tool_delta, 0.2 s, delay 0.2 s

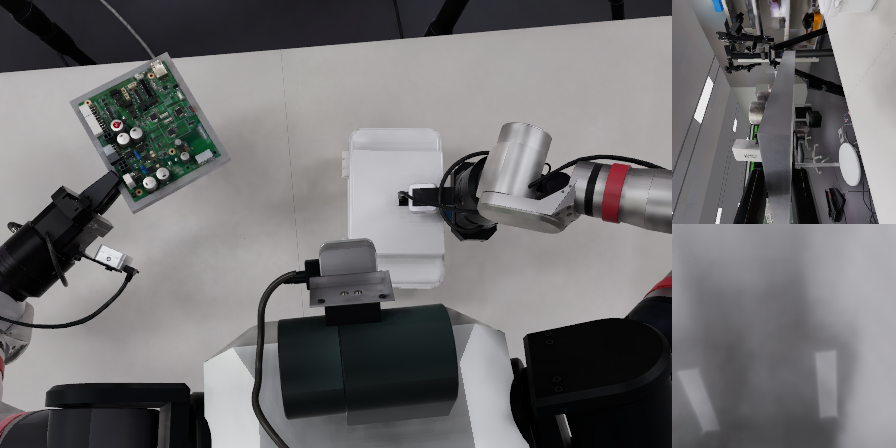R 206 1124 197, -9 100 0, 1 0 100, 48. L -320 1001 214, 70 1 71, -1 100 -1, 16. Camera 1212, 0 99 15, 100 0 0

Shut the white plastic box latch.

R497498507500499500499 L500500500500500500484
